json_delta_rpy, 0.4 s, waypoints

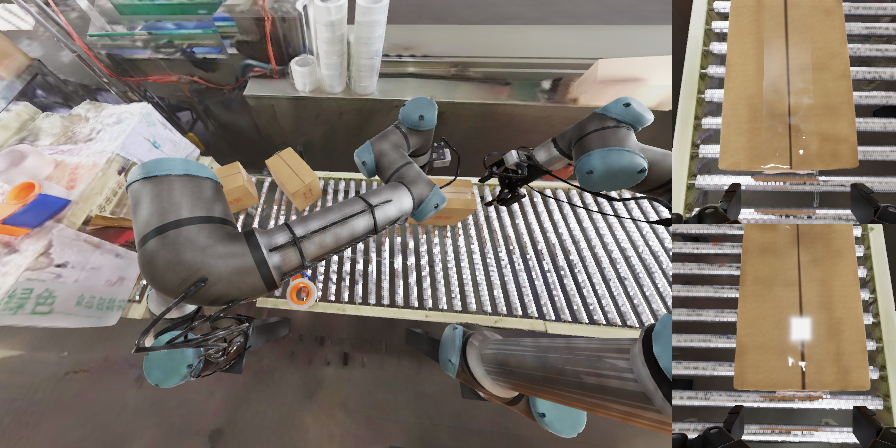R 537 -428 161, 0 26 -97, 100 0 0, 88. L 535 -189 158, 0 -26 -97, -100 0 0, 88. Camera 148 27 740, 39 6 -92, 8 -100 -4

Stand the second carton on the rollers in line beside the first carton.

{"right": {"position": {"x": -0.9, "y": -1.3, "z": 24.5}, "rotation": {"roll": -0.2, "pitch": 0.0, "yaw": -0.1}}, "left": {"position": {"x": 86.6, "y": 127.9, "z": 22.0}, "rotation": {"roll": 3.4, "pitch": -0.8, "yaw": -11.8}}}
